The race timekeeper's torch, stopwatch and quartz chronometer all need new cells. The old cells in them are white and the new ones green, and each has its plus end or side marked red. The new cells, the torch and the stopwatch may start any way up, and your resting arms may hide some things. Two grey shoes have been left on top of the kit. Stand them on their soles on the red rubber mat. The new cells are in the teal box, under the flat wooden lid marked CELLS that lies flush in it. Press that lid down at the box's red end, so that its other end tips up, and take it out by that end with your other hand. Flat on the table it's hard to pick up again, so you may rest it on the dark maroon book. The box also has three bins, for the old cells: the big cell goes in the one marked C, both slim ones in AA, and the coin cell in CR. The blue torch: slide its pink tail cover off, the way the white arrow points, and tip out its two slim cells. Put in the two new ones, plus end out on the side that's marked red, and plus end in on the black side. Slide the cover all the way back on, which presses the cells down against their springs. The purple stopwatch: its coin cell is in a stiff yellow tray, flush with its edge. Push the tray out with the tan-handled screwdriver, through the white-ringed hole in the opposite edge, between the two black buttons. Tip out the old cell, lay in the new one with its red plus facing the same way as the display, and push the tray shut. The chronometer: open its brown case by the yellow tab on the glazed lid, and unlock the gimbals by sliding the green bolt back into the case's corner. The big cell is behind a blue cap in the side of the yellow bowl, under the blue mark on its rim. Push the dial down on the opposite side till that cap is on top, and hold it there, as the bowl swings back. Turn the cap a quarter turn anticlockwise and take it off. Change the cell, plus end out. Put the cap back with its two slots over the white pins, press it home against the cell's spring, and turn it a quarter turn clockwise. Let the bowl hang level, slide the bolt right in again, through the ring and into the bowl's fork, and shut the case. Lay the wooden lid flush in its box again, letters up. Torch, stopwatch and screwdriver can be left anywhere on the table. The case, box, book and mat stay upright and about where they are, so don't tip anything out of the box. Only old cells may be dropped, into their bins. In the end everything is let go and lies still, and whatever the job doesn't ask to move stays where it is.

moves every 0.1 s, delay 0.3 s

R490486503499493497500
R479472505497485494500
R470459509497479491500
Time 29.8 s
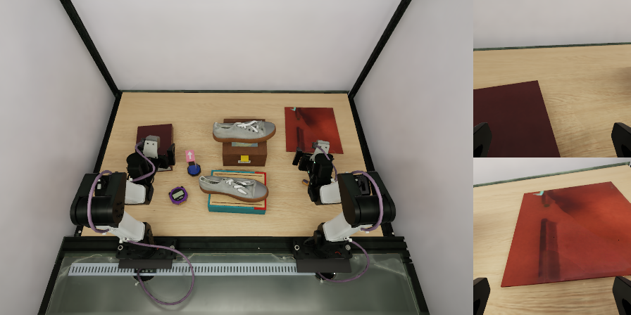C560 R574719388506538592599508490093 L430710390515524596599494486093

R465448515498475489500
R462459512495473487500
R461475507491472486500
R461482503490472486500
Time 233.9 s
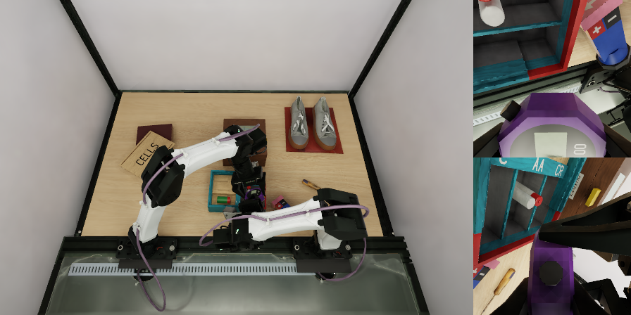C560 R518707330517551584463424553024 L518709333532580448594467507066

hold
hold
hold
L496487508
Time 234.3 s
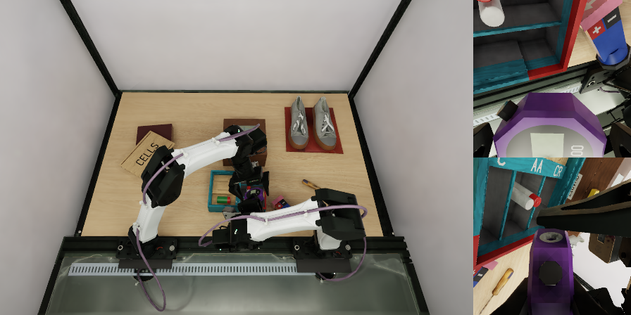C560 R517707330517550585462424552024 L518709333532580448594467507090

L491476516501501500500
L486465524
L485472522
L493487518505505498500
L504501511510510496500
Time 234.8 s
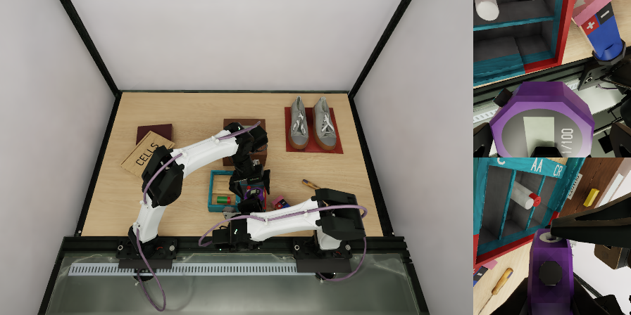C560 R517707330517550585462424552024 L519701336534580450593464506090

R509499488499495502490 L516509509514514493500
R518499476498491502490 L522512512518515491500
R522500474498490502490 L521511512517513492500
R528501469497489502490 L524512515519513490500
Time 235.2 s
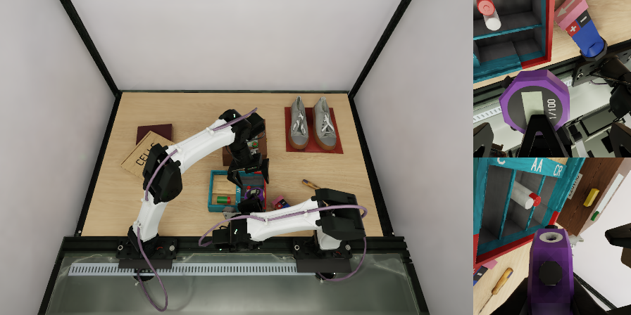C560 R517707330517550585462424552024 L518699339534581451592461500090

R532505469497491502490 L526512518520513489500
R531508473496493500490 L524511517518511490500
R524509483496497500490 L528513518520513489500
R518509495497503499490 L532515519522514487500
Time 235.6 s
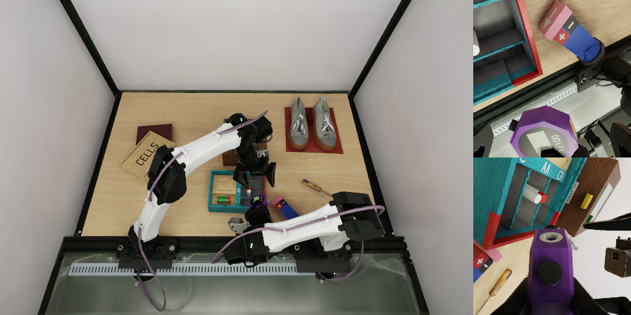C560 R523704320499550586456422545024 L525702340534584458587455481090

R514510500498505498490 L536517521524516485480
R513510500498504498490 L539518521526517484480
R512510500498503497490 L539520521526517484487
R511511500497503497490 L539523521526517484500
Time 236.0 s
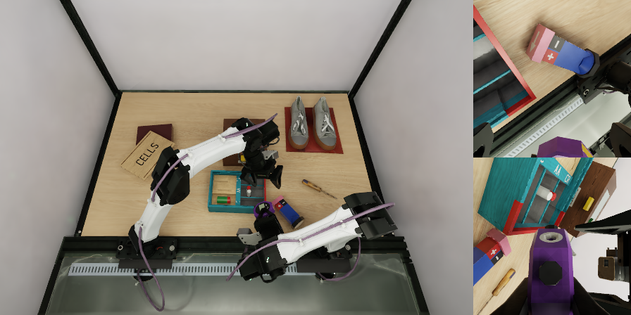C560 R525704316495551586456422544024 L531705341537586464580451465083

R510509500498503497490 L538525521526517485500
R506506499498502498490 L537527521526517485500
R503503500 L538526521526517485500
L538525521526517484500
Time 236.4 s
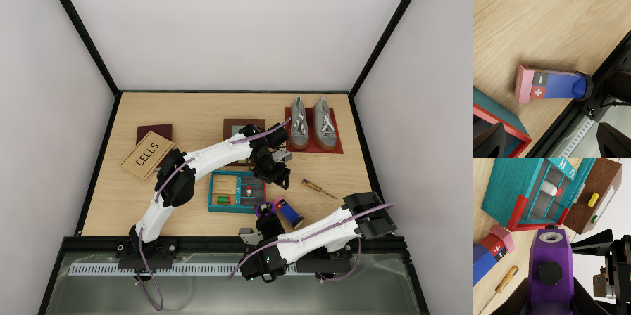C560 R527705317498552585456423546024 L541709344545585474564449443071

L539524521527517484500
L539524521527517483500
L540523520527517483500
L540523520527517483500
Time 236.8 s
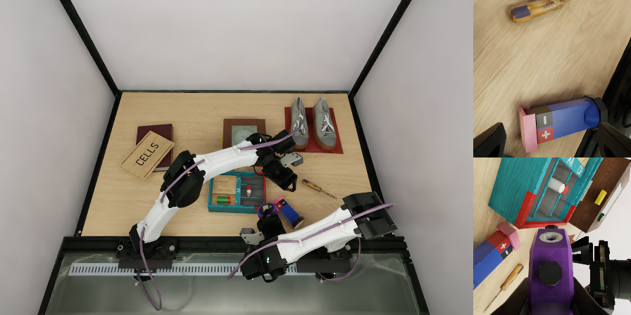C560 R528706316499553585456424548024 L551716346552583482547454425071

L539522520526516483500
L535520519524514484500
L531515518521512486500
L523507515517507489500
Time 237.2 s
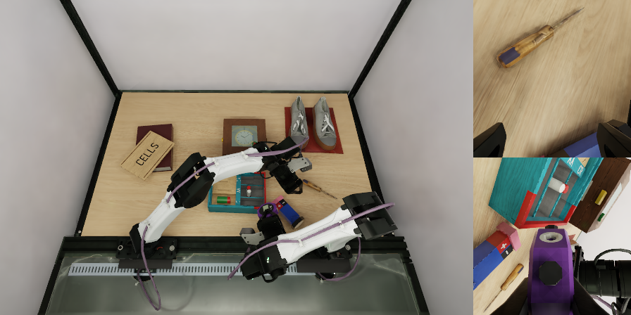C560 R528706316499553585456424548024 L560724349560579487527465410071

L520504514515506490500
L520500513514505490500
L519501513513505490500
L518504513512504491500
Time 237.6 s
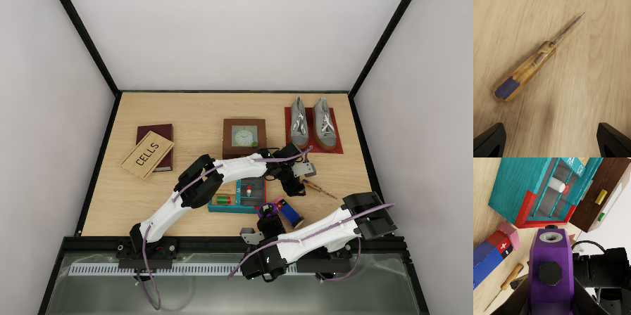C560 R528706316499553585456424548024 L565730350565576490515474405071

L518503512511503492500
L518500512511503492500
L518498512511503491500
L518494512510503491500
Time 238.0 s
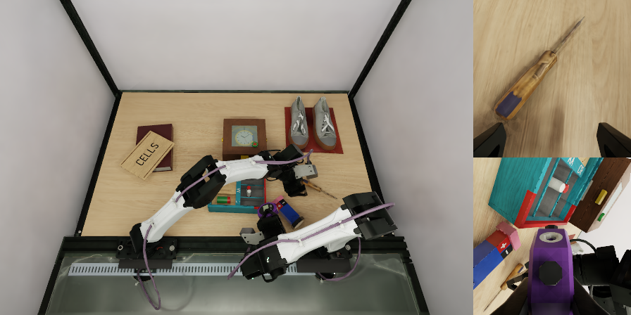C560 R528706316499553585456424548024 L568732351567573491509479403071

L516491512509502492500
L514490511508501493500
L512490511507500493500
L511491510506499494500
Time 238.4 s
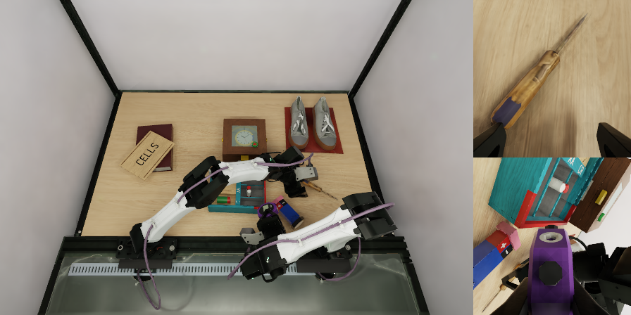C560 R528706316500553585455424548024 L570735351569572491505483402071

L511491510506499494500
L509493509505499495500
L507495507504499496500
L504497505502499498500
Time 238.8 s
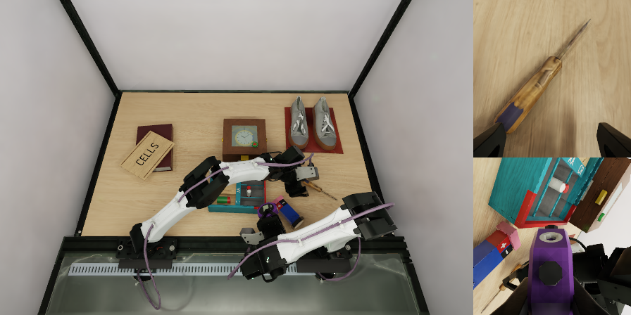C560 R528706316500553585455424548024 L571733352571570493504486401071

L502498503
hold
hold
L498502500
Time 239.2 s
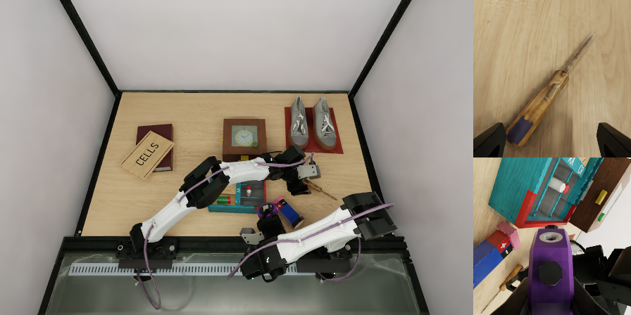C560 R528706316500553585455424548024 L573732354573568495504489401071

L498502499
L498502499
L498502499
L498502499
L498502499
L499502499
L499502499
L499502499
L499502499
L499501499
L499501499
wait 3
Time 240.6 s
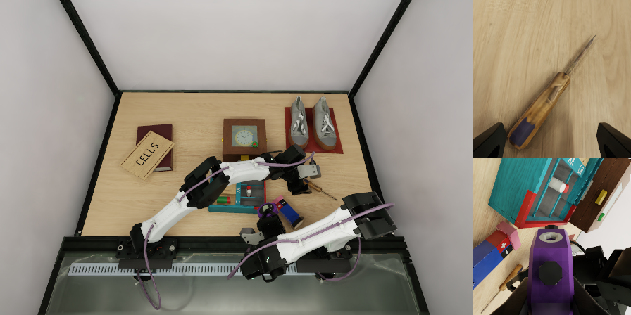C560 R528706316500553585455424548024 L573732354573568495504489401071

hold
L506503500502502499509
L512507500505505499509
L516510500506506499511
L515510498507507500505
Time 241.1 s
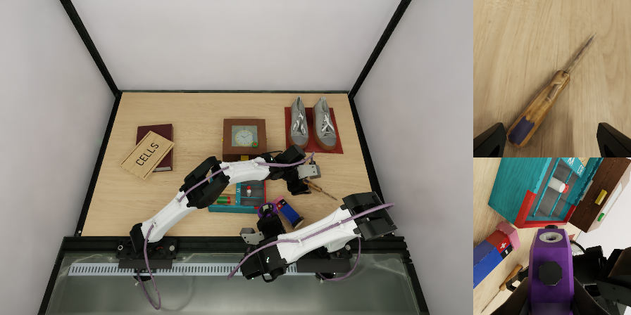C560 R528706316499553585455424547024 L573732354573569495504489401073

L512508496506506500500
L507503497505505500500
L506501499505504500500
L507501500505503500500
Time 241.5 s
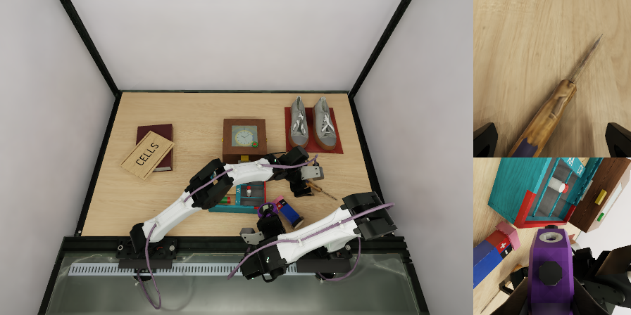C560 R528706316499553585455424547024 L578736354573568495499493400084

L508502501505504499500
L508504500505504500500
L507505499504504500500
L505503499503503500500
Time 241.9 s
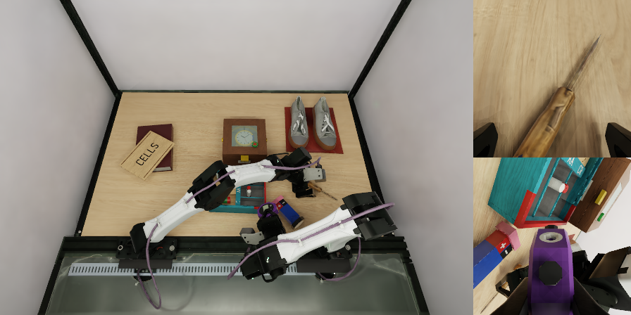C560 R528706316499553585455424547024 L580737354573568494496496400084

L502500498503502500500
L501499498
L500499498
hold
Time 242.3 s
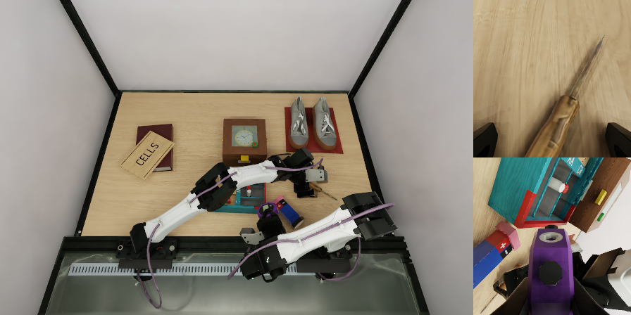C560 R528706316499553585455424547024 L581738354573568494494498400084

hold
hold
hold
hold
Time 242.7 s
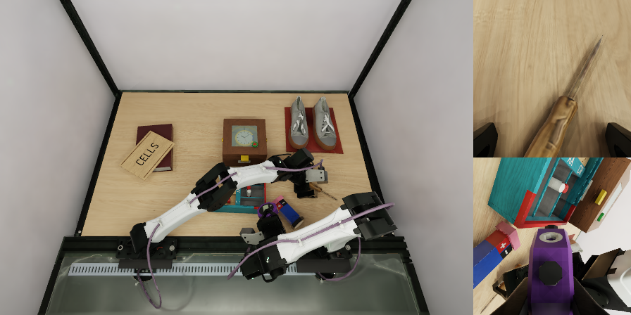C560 R528706316499553585455424547024 L582738354573568494493499400084

hold
hold
hold
hold
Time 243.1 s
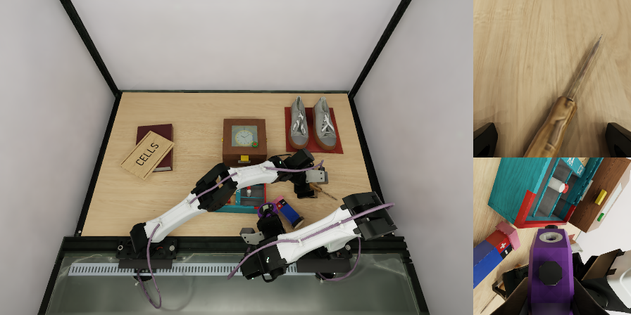C560 R528706316499553585455424547024 L582739354573568495493500400084

L499499500499499501460
L499498500499499501460
L499499500499499501460
L499499500499500501460
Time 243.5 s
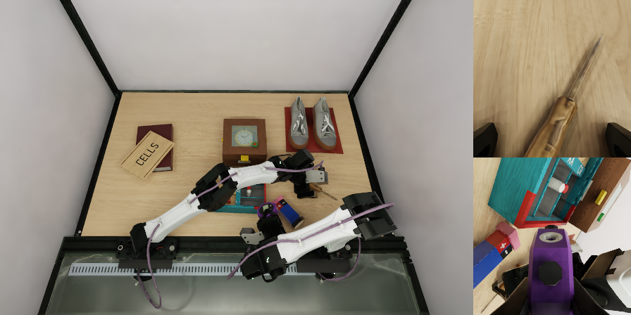C560 R528706316499553585455424547024 L582739354573568495492500400070

L499499500499500501461
L499499500499500501481
L499499500499500501482
L499498500499500500482
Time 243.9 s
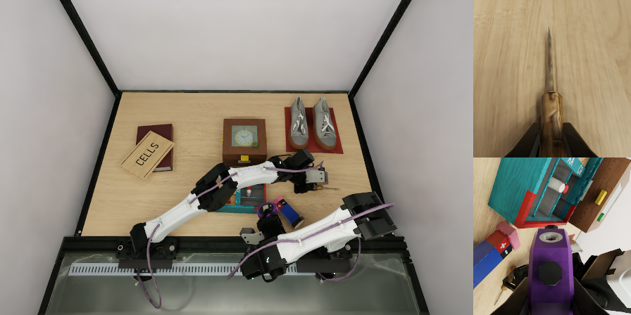C560 R528706316499553585455424547024 L582739354573568495493500400019

hold
hold
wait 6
L493486499
L485474499499500500490
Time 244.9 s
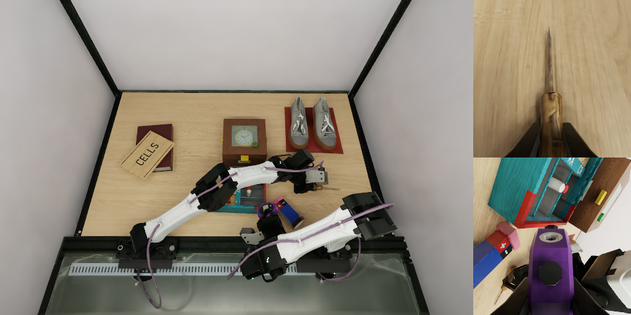C560 R528706316499553585455424547024 L581739354573569495493500400019

L478462498
L484461501
L484454505500499495490
L481455507498498494490
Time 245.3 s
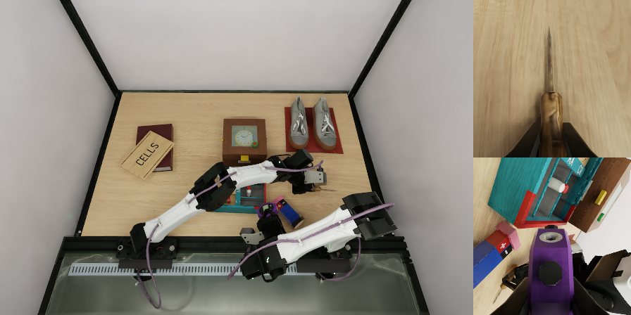C560 R528706316499553585455424547024 L577737351569572492492497400019

L472459505496497496490
L478465506497497496490
L479463505497497495490
L479462503496498495490
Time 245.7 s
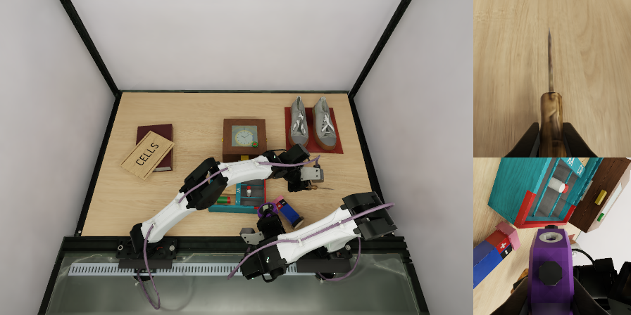C560 R528706316499553585455424547024 L570726350569572491493493400019

L472464500495498496490
L478468502496498496490
L476467502496497496490
L475467501495497496490
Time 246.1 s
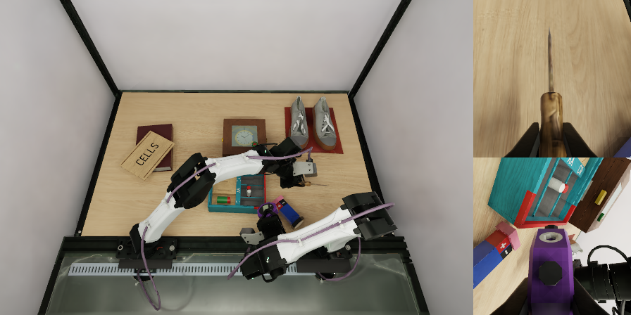C560 R528706316499553585455424547024 L562717349569572489496488401019

L468469498494497497490
L475473500495498497490
L474472500495498496490
L473473498494498497490
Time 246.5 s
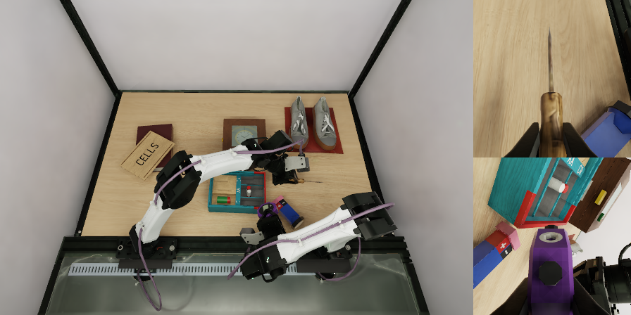C560 R528706316499553585455424547024 L553708348569571487499483402019

L466476494493498498490
L473479497494498498490
L472477496494498497490
L471478495494498497490
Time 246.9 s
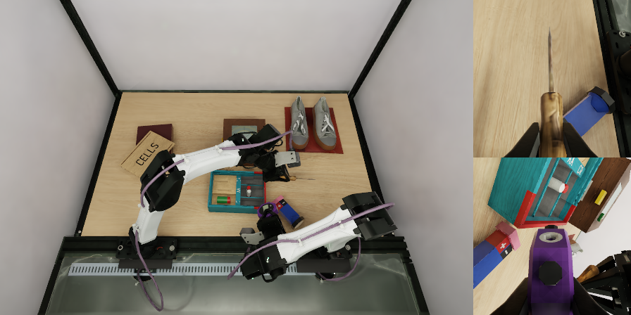C560 R528706316499553585455424547024 L544700346569570484502476403019

L465480492492498499490
L472482495494498498490
R507493506500502504490 L472481494494498498490
R514485512499503508490 L469485491493498498490
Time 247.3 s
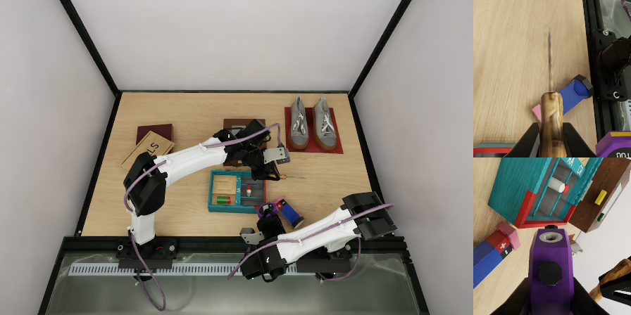C560 R528706316499553585455424547024 L534693344569570482505470405019

R521478518499505511490 L463487489491498499490
R520480515499504510490 L470489492493498499490
R522479516500503509490 L470488491492498498490
R524480518501503507490 L469490489491499499490
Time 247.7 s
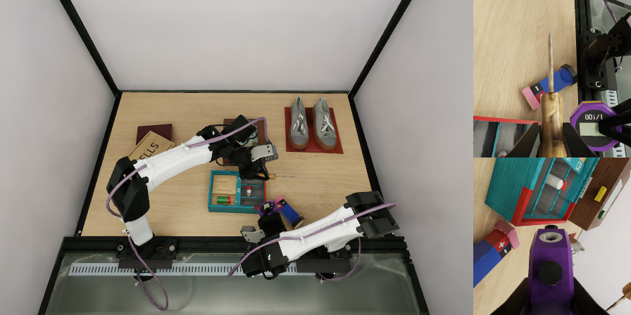C560 R530704319499555584462422550024 L524687341570569480508464407019

R528477521501504508490 L464492487489498499490
R530472524501505510490 L481494492492499499490
R529473523501504509490 L498498495495500498490
R526476521501503508490 L513502499498502498490
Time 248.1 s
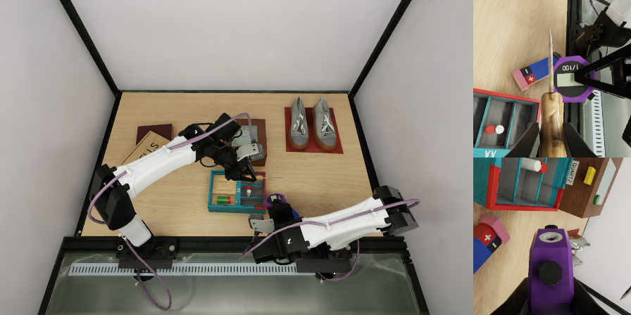C560 R536697324496556583476419554024 L513682337570567477512457410019

R516484513501501504490 L515505502
R510487510501500504490 L514505504
R504488508500499504490 L512503506
R504487509500500506490 L511502507501501497490
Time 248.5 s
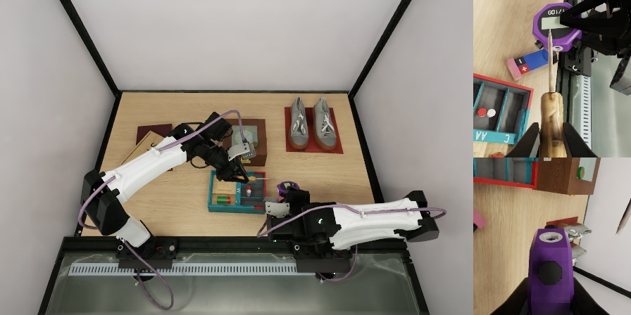C560 R546690331496556583489417555024 L510681335570567475513454412019

R502486508500500508490 L511501507501501497490
R499487505499499509490 L511500507501501496490
R495489504498498509490 L509498505502501496490
R494489503498498509490 L506495503502501496490
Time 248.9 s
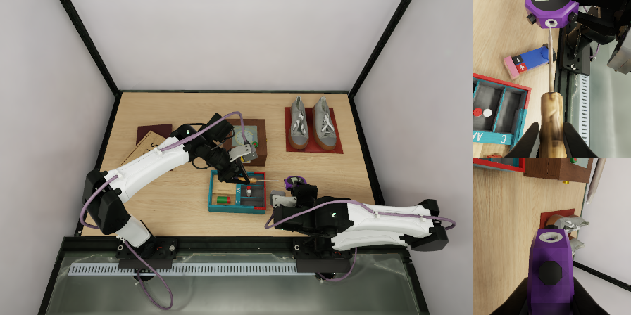C560 R550687334499555584490417554024 L511682335569567474513453413019

R493489503498498510490 L503495501502501497490
R492488502498498511490 L501496500
R490489501498498511490
R488490500498497511490
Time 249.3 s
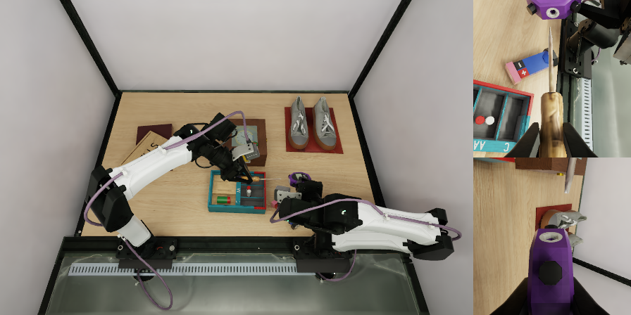C560 R553686336500554584492416554024 L513682337571565474511453412019

R486491499498496510490
R487491499498497510490
R487492499498497510490
R487492499499497510490
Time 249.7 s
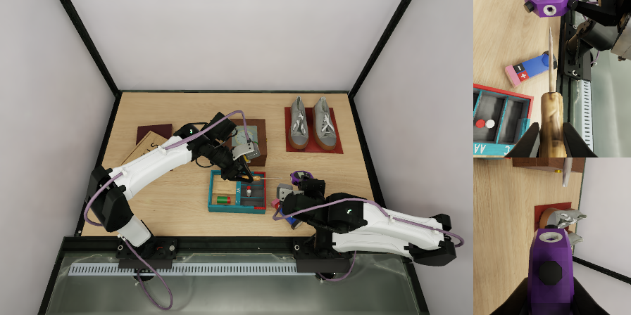C560 R554685336499555584493416554024 L514682337572565474511453412019

R488492499499498509490
R491495499499498506490
R495497499499499504490
R498499499
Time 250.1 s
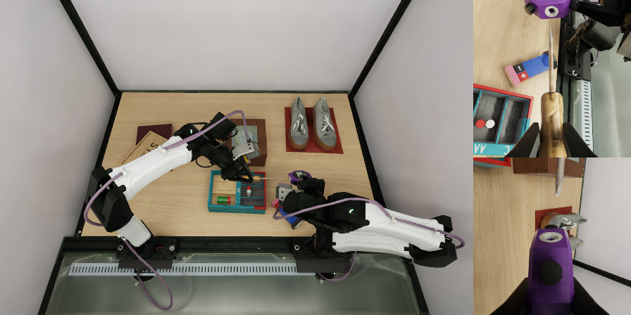C560 R552684336495555583496417555024 L514682337572565474511453412019

hold
hold
hold
hold
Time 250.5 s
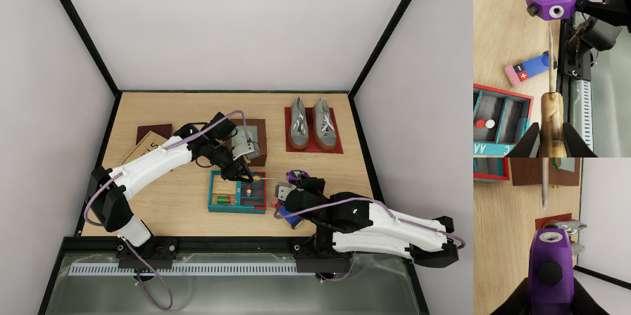C560 R550683336492556583500417556024 L514682337572565474511453412019

L502499499
L505498499
L507497498
L509498499
L509500500
L510501501498497502490
L508504503498497503490
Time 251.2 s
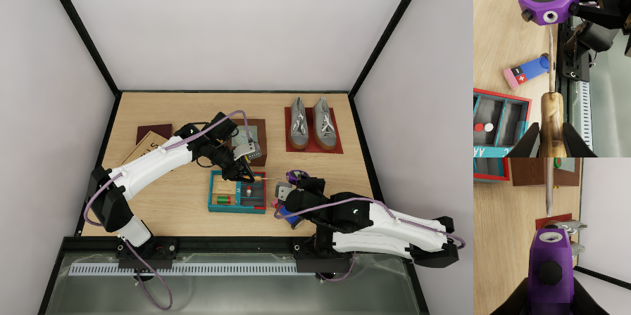C560 R550683336492556583500417556024 L515680336572564474508455411019

L505507504498497503490
L504509506498497503490
L503510507498497504490
L503510507498497504490
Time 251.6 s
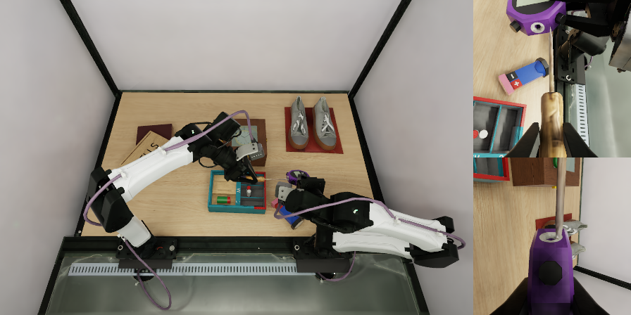C560 R550683336492556583500417556024 L517678334573563473507455411019

L502510507498497504490
L501510505498497503490
L500507503499497502490
L499503502
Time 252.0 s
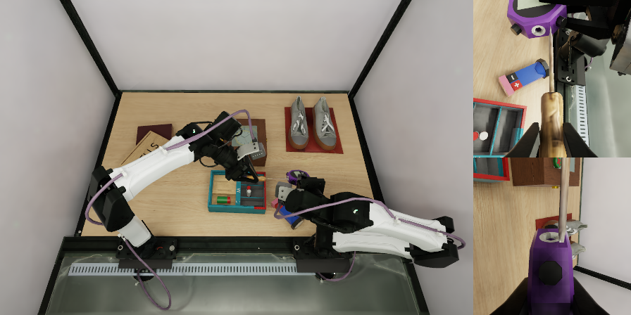C560 R550683336492556583500417556024 L518679335572564473508454412019

L499503501
L500502501
L500502499
L500502499
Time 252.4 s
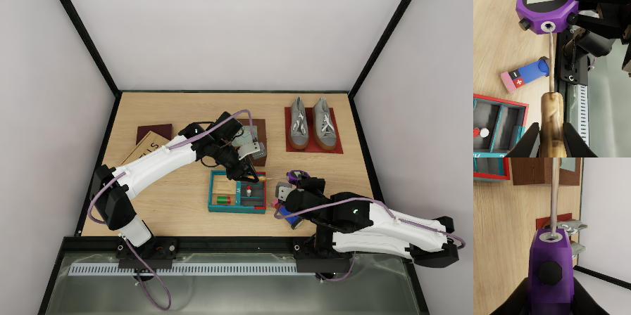C560 R551683336492556583499417556024 L518680336571565474511453412019

L499502499
hold
hold
L500498499
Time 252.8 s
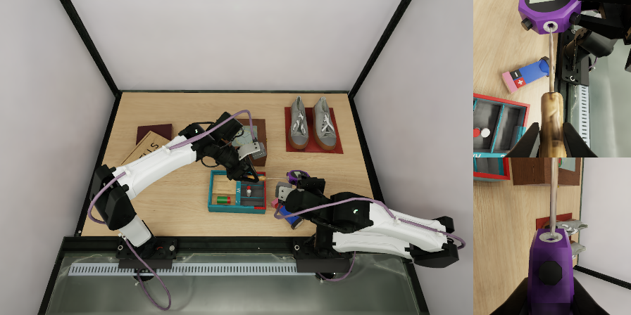C560 R551683336492556583500417556024 L518681336571565474512453412019

L500498499
L499498499
L499498499
L499498499
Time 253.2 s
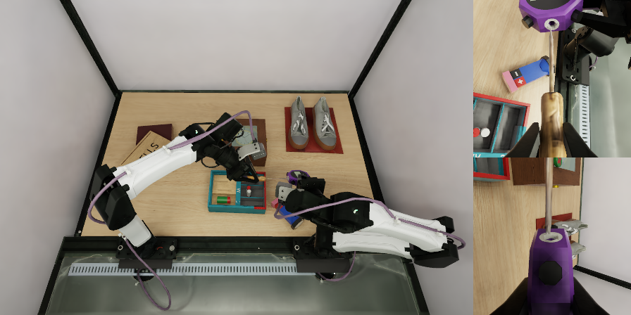C560 R551683336492556583500417556024 L518681336571565475512453412019

L500498499
L499498500
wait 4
L502500499
L504500500
L506500500
L507500501
L507500501
L507500502
L506500503
L506500504
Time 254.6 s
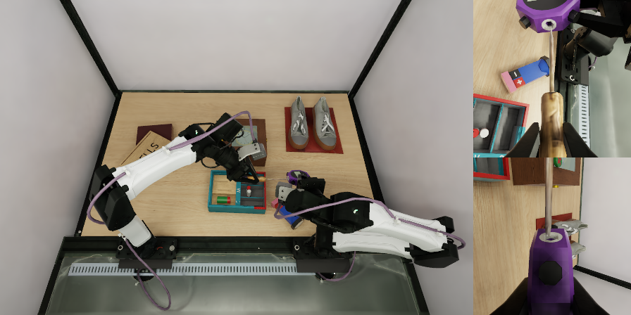C560 R551683336492556583500417556024 L518680335571565474511453412019

L505500504
L505500504
L505500504
L505500504
L504500503
L502500502
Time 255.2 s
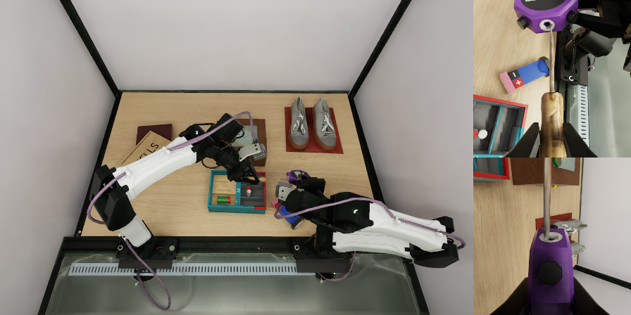C560 R551683336492555583499417556024 L518680335572565474511453412019

hold
hold
hold
hold
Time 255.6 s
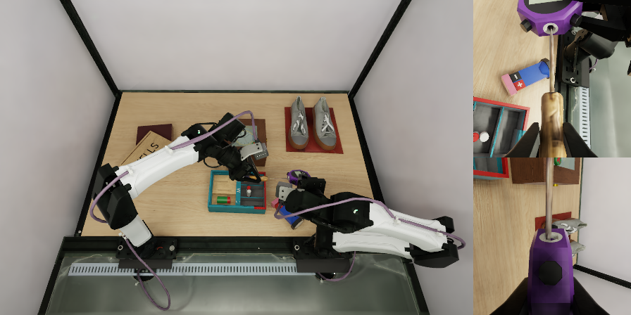C560 R551682336492555583499417555024 L519680336572565475511453412019

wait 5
R497500500 L506499500
R495500500500499502490 L511498501501501499490
R494500500499499503490 L516498502
R493500499499499503490 L518500501501501498490
R494501499499499503490 L518500501
R494501499499499503490 L518500501
R495501499 L519500501
R495501499 L519500501
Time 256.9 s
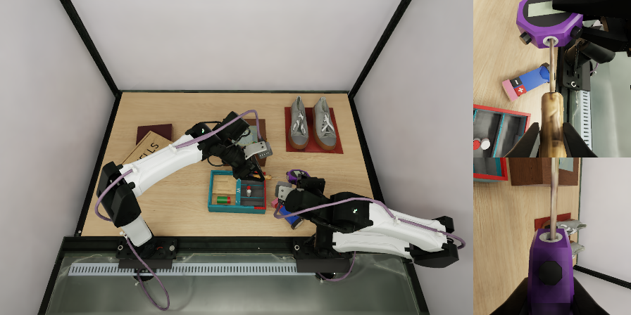C560 R550682336492555583500417555024 L523680337572565475511454412019

R495501499 L515500500
R495501499 L514500500
R495501499 L514500500
R495501500 L513500500
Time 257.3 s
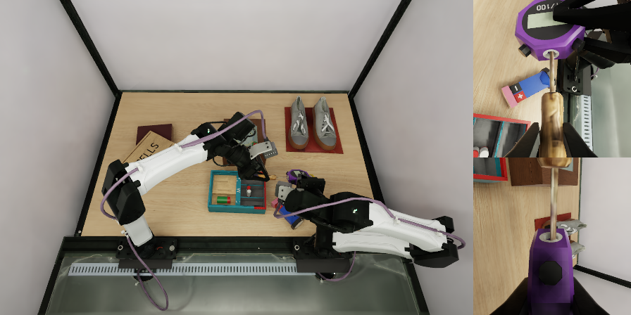C560 R550682336492555583501417555024 L527681337572565475511454412019

R495501500 L514500500
R495501500 L514499500
R497501500 L514499500
R498501500 L512499500
